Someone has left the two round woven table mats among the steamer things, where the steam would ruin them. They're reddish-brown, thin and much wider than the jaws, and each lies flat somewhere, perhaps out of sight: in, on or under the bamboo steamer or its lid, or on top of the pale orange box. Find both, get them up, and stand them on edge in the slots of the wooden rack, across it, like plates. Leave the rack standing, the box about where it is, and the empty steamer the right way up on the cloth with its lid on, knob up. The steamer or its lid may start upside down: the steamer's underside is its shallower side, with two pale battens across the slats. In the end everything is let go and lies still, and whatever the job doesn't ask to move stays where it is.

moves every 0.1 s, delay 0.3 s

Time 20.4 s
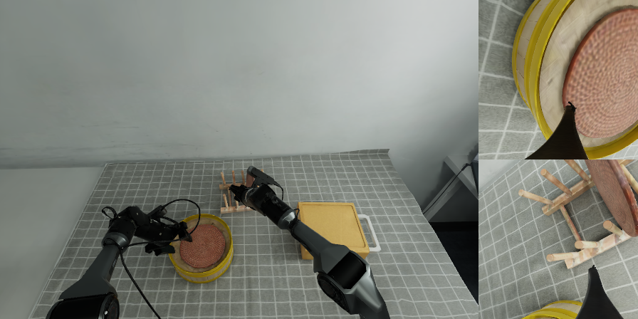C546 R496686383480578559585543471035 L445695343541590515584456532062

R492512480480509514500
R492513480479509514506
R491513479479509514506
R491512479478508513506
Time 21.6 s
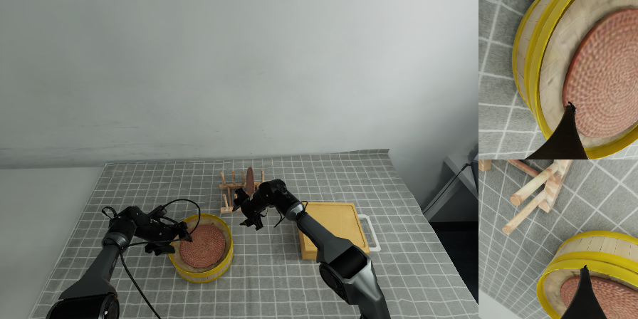C546 R490694368455587518546540421048 L445695343541590515584456532062

R495506487489502505500
R495507486488502505500
R495509485486502505500
R496509485485502505500
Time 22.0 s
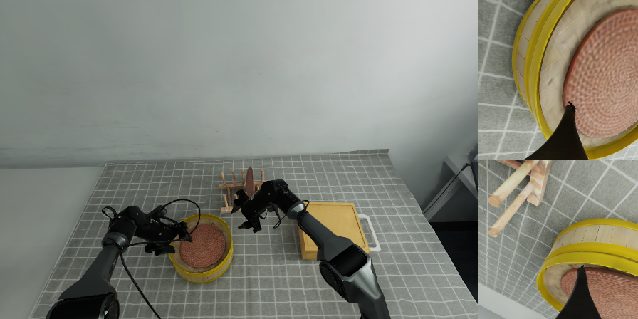C546 R489695366449585511539535415051 L445695343541590515584456532062

R497507487489501503500
R497504490493500502500
R497502492495499501500
R498502492496499501500
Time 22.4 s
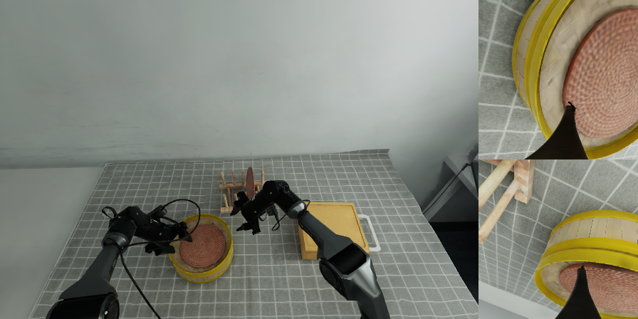C546 R488697364445584505535528410051 L445695343541590515584456532062

R498502492496499501500
R498502493497499501500
R499501494497499501500
R499501495
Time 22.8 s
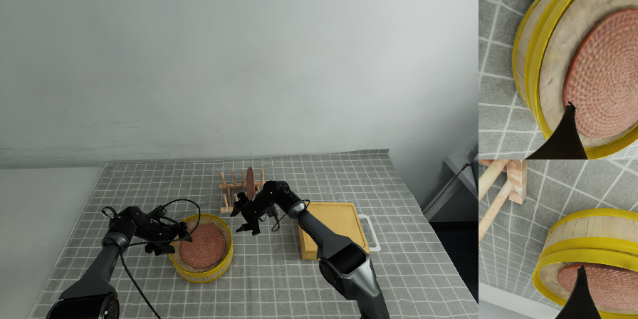C546 R487697364445583503534526409051 L445695343541590515584456532062

R500500497
hold
hold
hold
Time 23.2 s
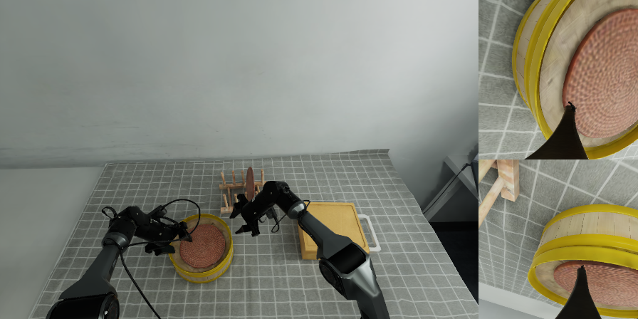C546 R487698362444583501534523409051 L445695343541590515584456532062

hold
R499502501 L500503501
R498505501 L501506502
R496508500 L501509503
R495510500 L502511503
R494512501 L502512502
R493512502 L501513500
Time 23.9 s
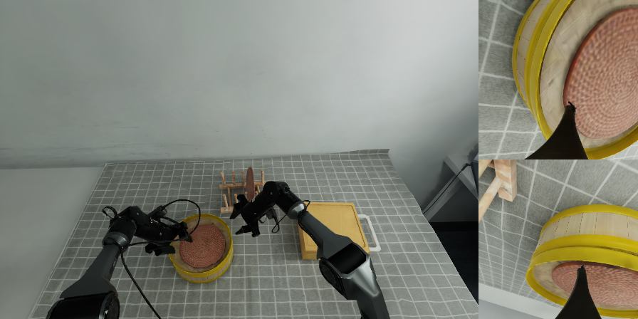C546 R487698362444583500534523409051 L445696343542590515584456532062

R493511502 L501514499
R492511501 L501514499
R493508501 L501510499
R494505501 L502509500
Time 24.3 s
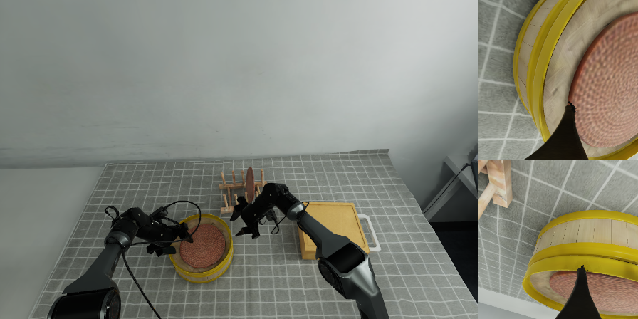C546 R487701362444583499534522409051 L445698344542590515584456532062

R495503501 L503509500
R495503501 L504509500
R495503501 L504510499
R495502501 L504511498
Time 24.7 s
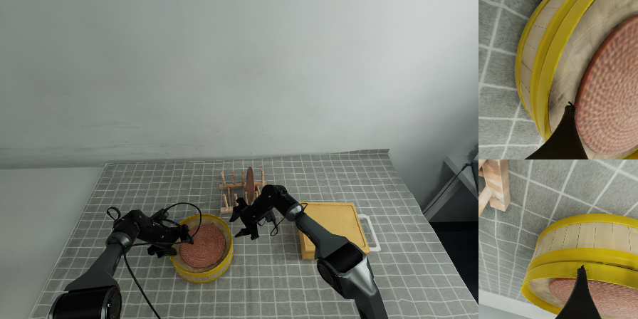C546 R486703362444583499534522409051 L445701344542590515584456532062

R496502501 L504510498
R497500500 L504507498
L503507498
L502507497
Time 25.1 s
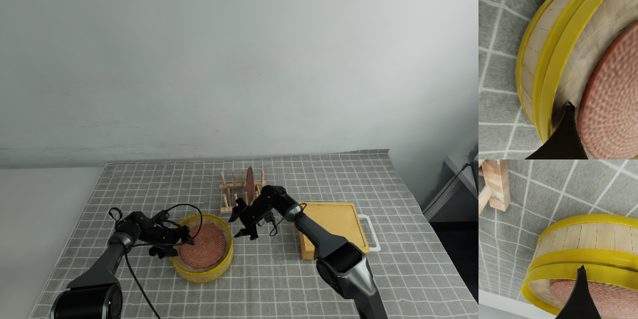C546 R486704362444583500534522409051 L446703345542590516584456532062

L502506497
L502506497
L502507497
L502506497
L502506496
L501505496
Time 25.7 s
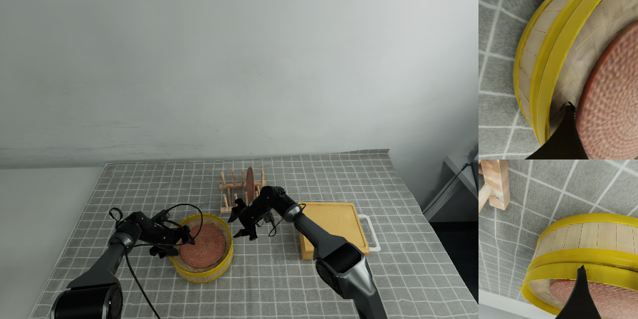C546 R485704362444583500534523409051 L446703345542589516584455532062

L500505496
R499500500 L500502496
R497500499 L500499496
R498500499 L512502505
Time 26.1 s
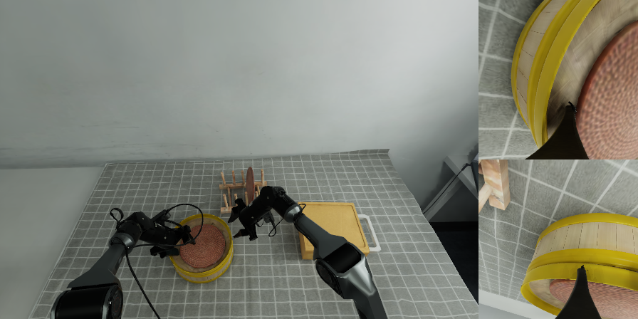C546 R485704362444583500534523409051 L446703345542589517584455531061

L524504514
L522503514
L523504514
L526505513
L520504510
L512502505
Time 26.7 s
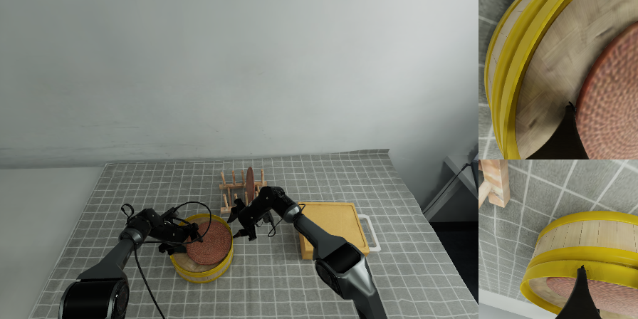C546 R484704362444583500534523409051 L453705348542589515584455531061

R500500500 L500500500
L500500500
hold
hold
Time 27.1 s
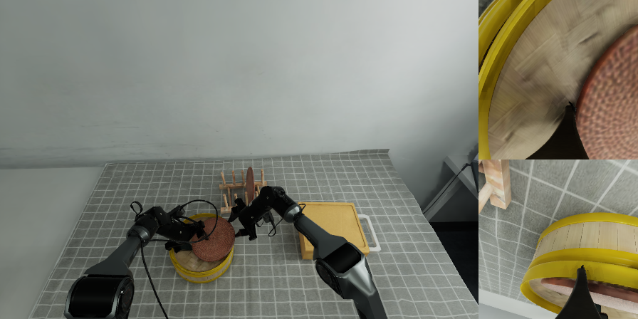C546 R485704362444583500534523409052 L456706350542590515584455531061

R513496504 L501499500
R527493508 L502499501
R528492508 L502498501
R531489507502496501500 L502498500
R531487504505492503500
R522487499508486505500
R514488495510482506500
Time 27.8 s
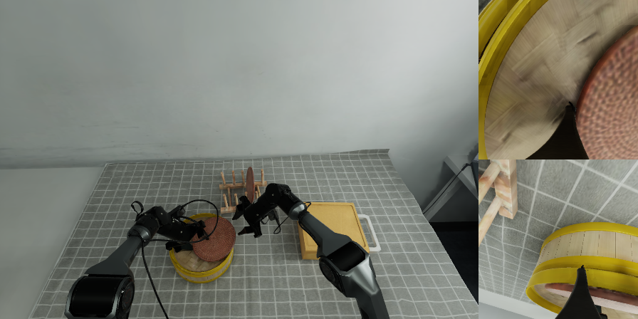C546 R490703365444583501534524409052 L457706350542590515584456532061

R507490492512481507500
R504490490513480508500
R504489492514481508495 L503498502500501500506
R504489494515482508495 L506498503501502499506
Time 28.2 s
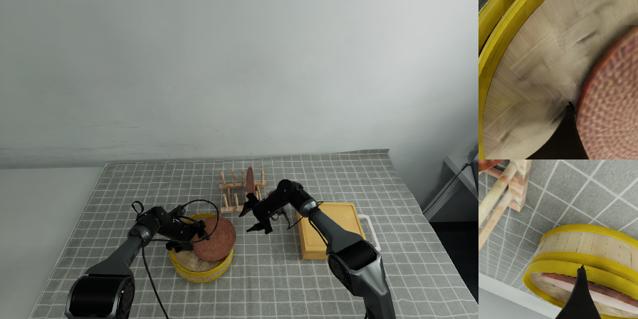C546 R496700365439579499544533417052 L457706350542590515584456532061

R504489495516483508495 L508498503501503498505
R504489495517484509500 L509498503501503498500
R504489496518484509500 L511498503501504496500
R504489496519485509500 L512497502502505494500
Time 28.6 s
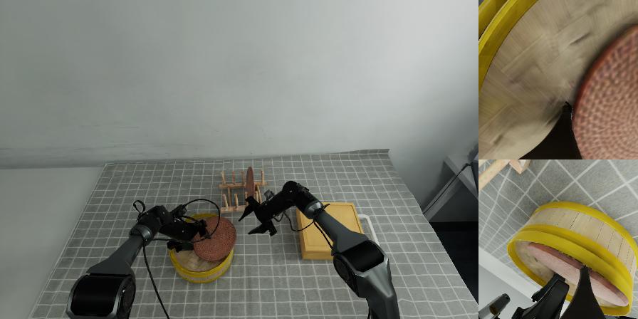C546 R495698361433574495557548433047 L458705351542590515584456531066

R504488496519486509495 L513497502502506492500
R504489496519486509495 L513496502502506491500
R504488497520487509495 L509496501502504493500
R504489496521487508500 L504497501501502496500
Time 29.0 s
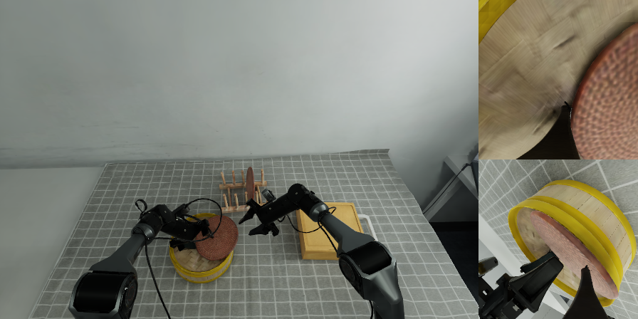C546 R495696359426567495562564455044 L461705352545588514584453527068

R505489496521488508500 L501497501
R505488496521488508500 L500497501
R504490498515492506500 L499497501
R504490498516493506495 L500497501
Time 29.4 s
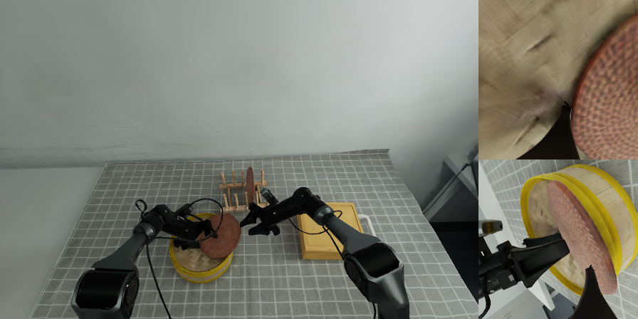C546 R495694356421561496560577478039 L464705352550586513583448523068

R504490497518493506495 L500497501
R505492498514495505500 L500497501
R504494500509497503500 L499498501
R504495501504499501500 L499498501
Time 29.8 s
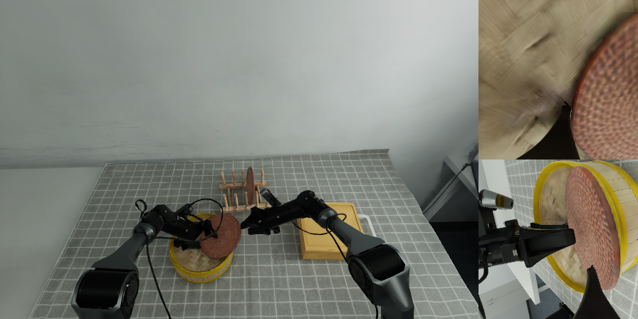C546 R496692355417556497556583499036 L464705351550585513582448523068

R504495502 L500498501
R504496502
R505496502
R504496501
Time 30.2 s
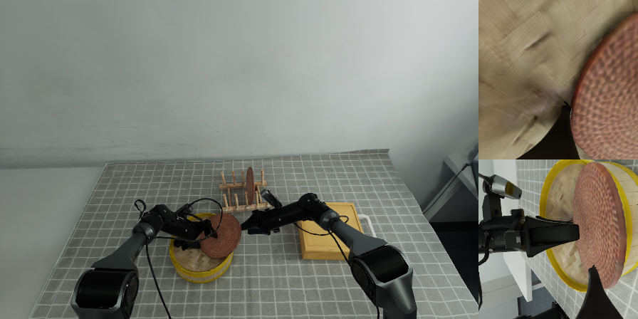C546 R496691354415553498553585508035 L464705352551585513582447523068

R502497500
hold
hold
hold
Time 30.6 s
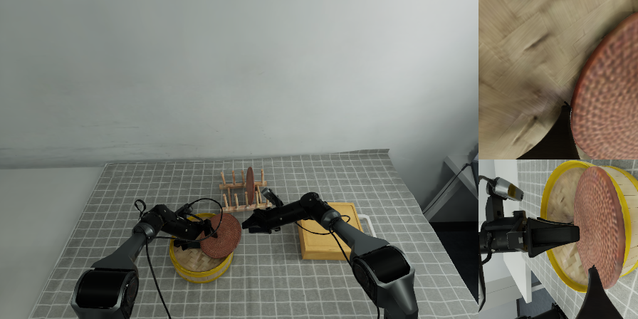C546 R496690355415553500553585509035 L464705352551585513582447523068

R492507501501499504500
R483514502503498508500
R476517503503498508500
R474520502501499505500
R473518500
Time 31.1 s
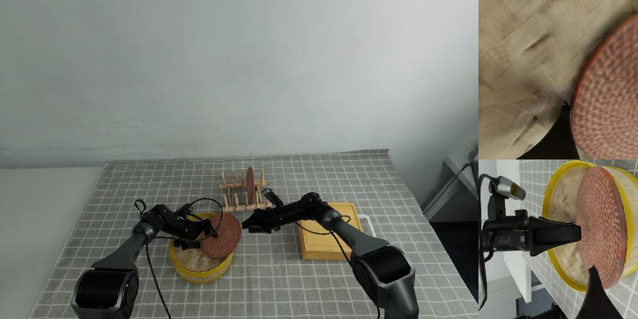C546 R496690355414551500551586511035 L464705352551585513582447523068

R473515501
R481510502
R489506502
R492500501500500500474
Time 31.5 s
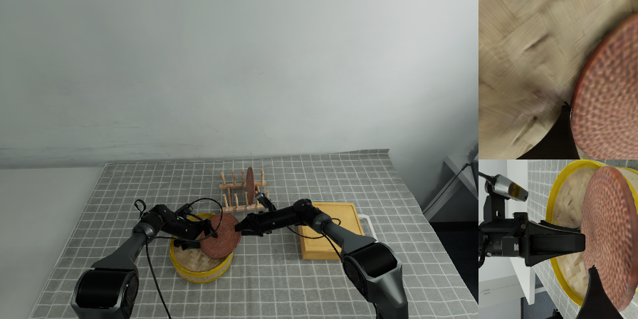C546 R489695356411546500546588513035 L464705352551585513582447523068

R492495500500500500474
R492496500499500500478 L491488498
R494498499499500500491 L483475496
R496500499500500500494 L485477496
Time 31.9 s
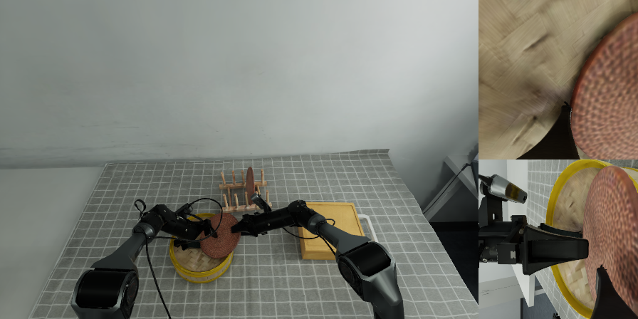C546 R486696356411546500546588513016 L464705352551585513582447523068

R496501500500499500494 L483479495498493498500
R496501499500499500494 L482481494496487495500
R504487499 L481482494495482492494
R511475499 L484485493494479489494
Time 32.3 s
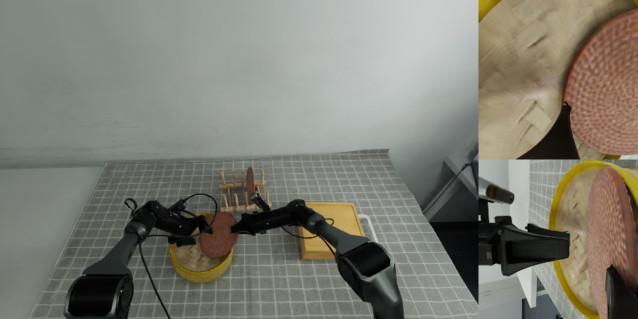C546 R485695356411546500545588512007 L460698352552584515581446523068

R511476499 L491492494495485492500
R512467504505499497494 L492492495495485492495
R512463508509499493494 L490490496495483491495
R510470507507499493494 L491493497496486492500
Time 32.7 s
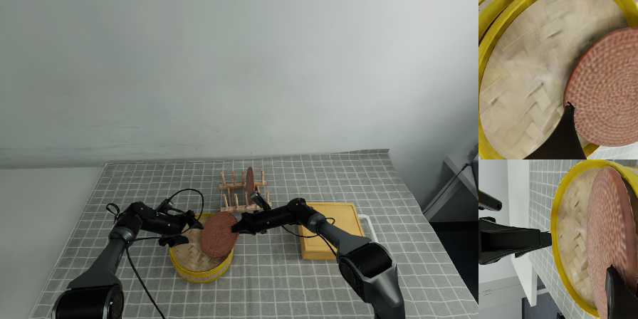C546 R486693356411546500546588512007 L454691351554581523571441539063

R507472510510500490494 L490492497496484492495
R505475513512500487494 L489491497496482491495
R505473517515502485494 L487488496495478489493
R504472518517503484494 L485486497495477489495
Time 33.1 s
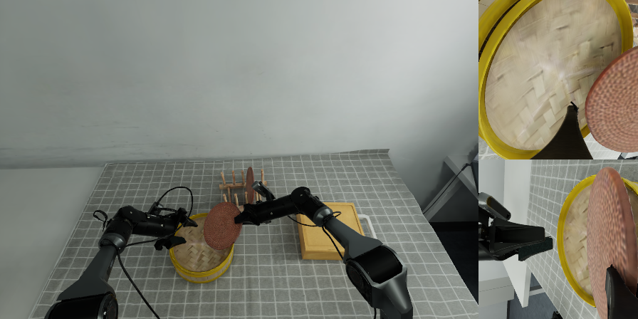C546 R488684358414551502550584519007 L452688350557578528560438551059

R503473518517506484494 L490492499496484492500
R503475520517508484494 L494498500497491496500
R503476523518510484494 L498502500498496498500
R504476525518511485494 L499503499
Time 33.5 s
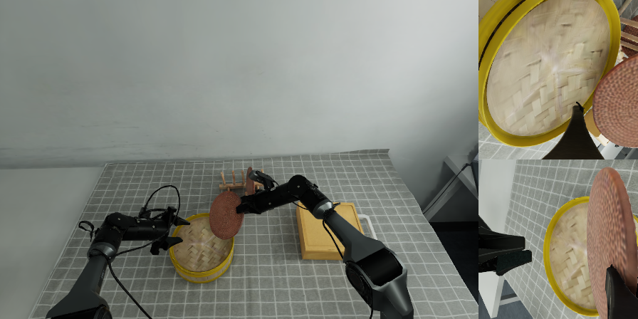C546 R490676364424564512564570531007 L448683349557573538539435565051

R504478526518513486494 L499504499
R504483527518514487494 L499504500
R503488528518514488494 L499503500
R503491529518514488494
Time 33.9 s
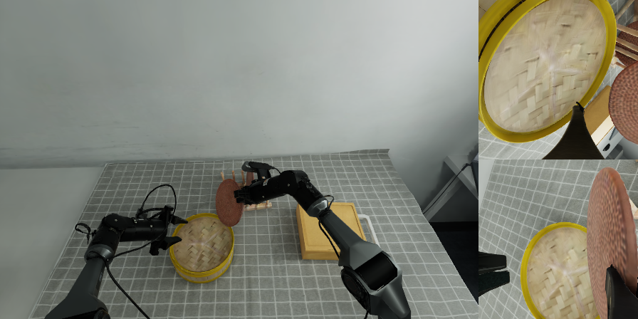C546 R491668370439573531579550537007 L447682349557572539534435568050

R503493530518514488494
R503493531519514489494
R503495529519513490494
R502496526518511491494
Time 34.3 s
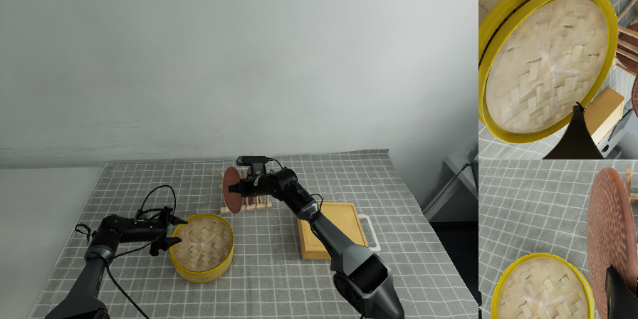C546 R492665377456574552590530533007 L447682349557572540534435569050

R501497523515509493494
R500497519513507495494
R500498516511505496494
R499497514510503497494
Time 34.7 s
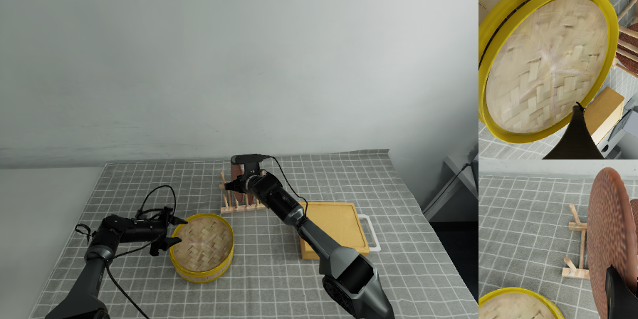C546 R494665385474568569596512525007 L447682349557572540533435569050

R499499512509503497494
R498500512509503496494
R498501511508503496494
R498501508506501497494
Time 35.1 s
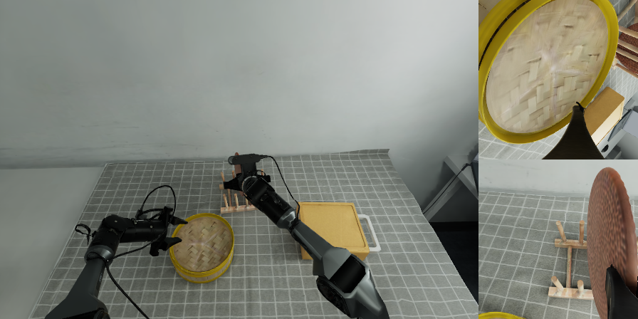C546 R494665389481562576598505520007 L447682349557572540533435569050

R497498505504500499494
R497495504503499501494
R497496503503499501494
R497496503503499501494
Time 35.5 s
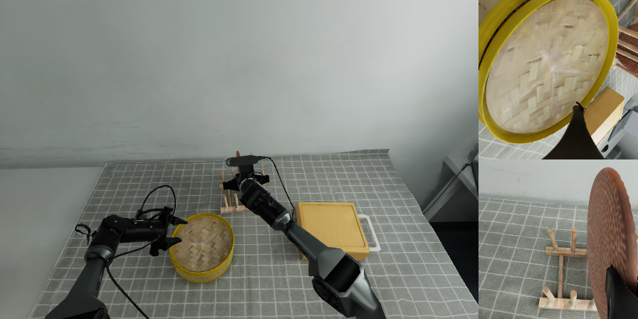C546 R495667392487558580599498517007 L447682349557572540533435569050

R497497503
R498498502
hold
hold
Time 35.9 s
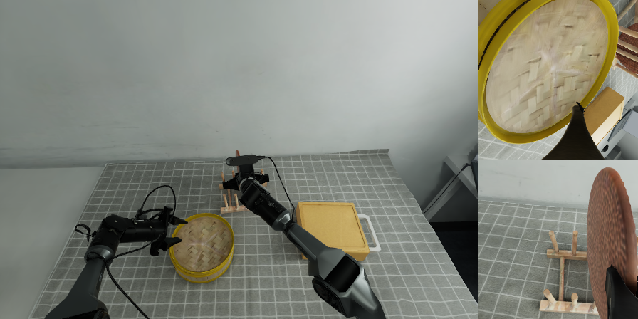C546 R494666392486557581598499518007 L447682349557572540533435569050

hold
hold
hold
R498507499499502501494
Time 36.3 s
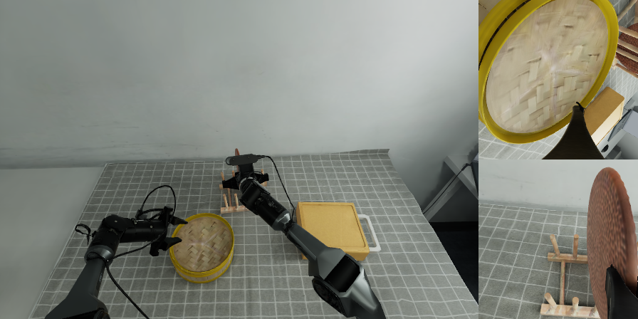C546 R494666393486556582598499518007 L447682349557572540533435569050

R495513499499503503494
R495525505498502502494
R496535511497501500494
R498527510
R499528512497501498494
R501528516496501498494
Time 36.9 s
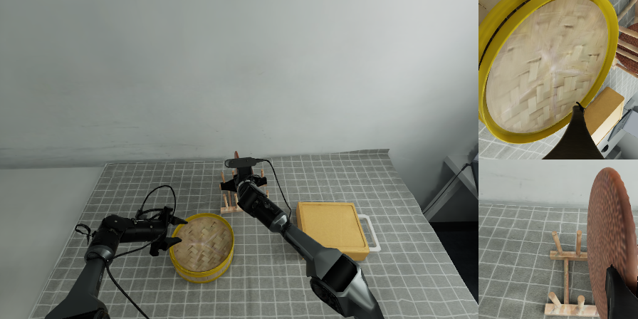C546 R492671393486556581599501516007 L447682349557572540533435569050

R502524516496501499494
R504530515495501498494
R504539515493502497494
R505534510493502497494
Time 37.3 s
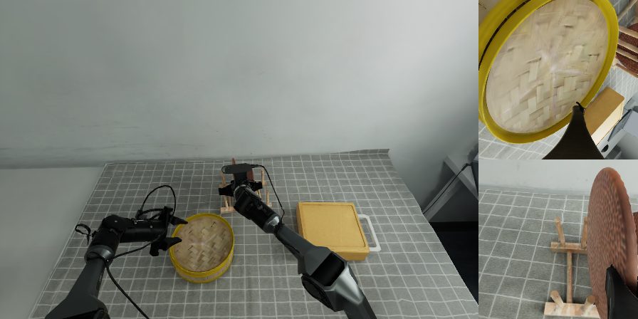C546 R490681397487559580599499517007 L447682349557572540533435569050

R506534505494502497494
R506528501496502499494
R505513501
R505508501
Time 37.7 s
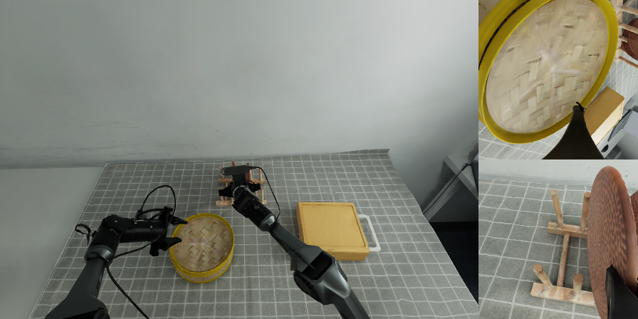C546 R489691401488563577599498517007 L447682349557572540533435569050

R506507500498501500514
R506507500498501500514
R505506500498502499510
R505500501
